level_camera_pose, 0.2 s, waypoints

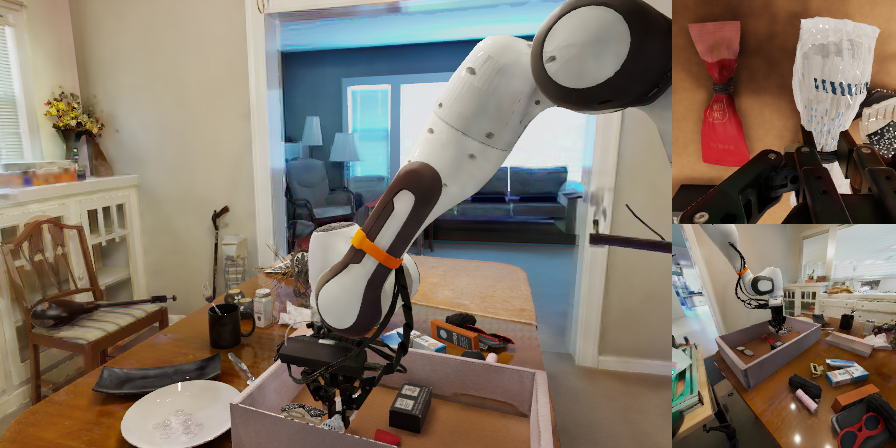R 3 486 715, 1 100 0, -93 1 37, 20. Camera 539, 0 19 98, 100 1 0
R501622429501600500407501537020

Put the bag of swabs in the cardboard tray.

R501625427500600500407500538000
